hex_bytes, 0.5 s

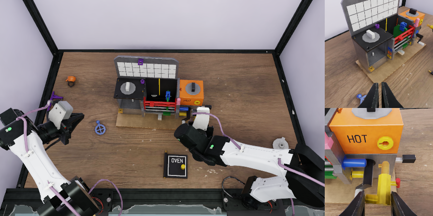R 132 839 443, 4 50 86, 100 1 -5, 26. L -263 712 391, 65 37 66, 72 0 -70, 3. Camera 979, 1 86 51, 100 -1 0

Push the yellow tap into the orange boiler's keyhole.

7FD7FB808800800800FFF800800800800800800FB3
